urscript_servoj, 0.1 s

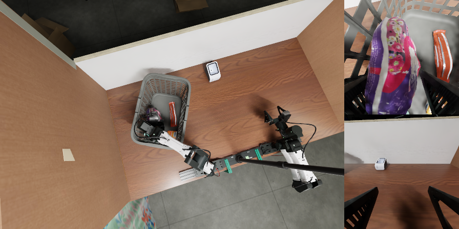R joints 0 2 0 -5 -3 0, 243 -249 167, 99 3 -12, 3 -100 1, 94. L joints 42 117 93 -41 24 49, 409 520 117, 56 -6 -83, -20 -98 -6, 81. Camera 183 463 1190, 21 -7 -97, -29 -96 0
servoj([0.0034, 0.0304, -0.0005, -0.0883, -0.0532, -0.0020]) # right
rq_move(0) # right
servoj([0.7375, 2.0496, 1.6249, -0.7208, 0.4176, 0.8467]) # left
rq_move(35) # left

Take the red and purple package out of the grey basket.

servoj([0.6948, 1.9623, 1.5371, -0.6953, 0.3906, 0.7993]) # left
rq_move(60) # left
